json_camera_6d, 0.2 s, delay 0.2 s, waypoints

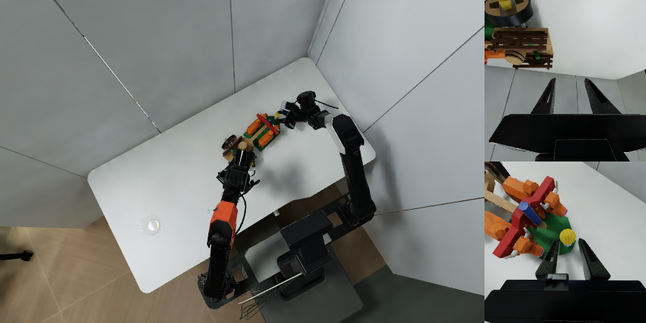R 162 -202 1497, -74 -5 67, 27 -94 22, 32. L -69 27 1310, -35 -15 92, -70 70 -15, 49. Camera 1462, 0 -22 -98
{"right": {"position": [0.162, -0.202, 1.497], "rotation": [-0.621, -0.342, -0.705, 0.268, -0.938, 0.218], "gripper": 0.032}, "left": {"position": [-0.069, 0.027, 1.310], "rotation": [0.620, 0.702, 0.351, -0.702, 0.696, -0.152], "gripper": 0.049}}

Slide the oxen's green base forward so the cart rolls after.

{"right": {"position": [0.179, -0.201, 1.477], "rotation": [-0.615, -0.339, -0.712, 0.271, -0.939, 0.214], "gripper": 0.033}, "left": {"position": [-0.069, 0.027, 1.311], "rotation": [0.618, 0.706, 0.345, -0.703, 0.693, -0.160], "gripper": 0.050}}
